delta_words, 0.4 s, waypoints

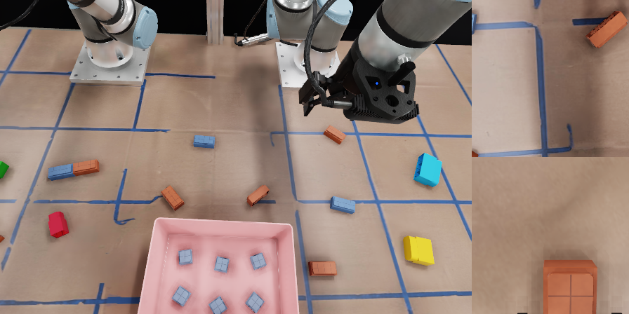R -565 686 152, 0 100 0, 49 0 87, 50. L 204 400 329, -6 99 15, -100 -6 2, 88. Camera 714, 5 87 49, 100 -6 0

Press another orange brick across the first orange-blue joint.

R right 1 down 7 away 1 tipaway 0 close 1 L right 0
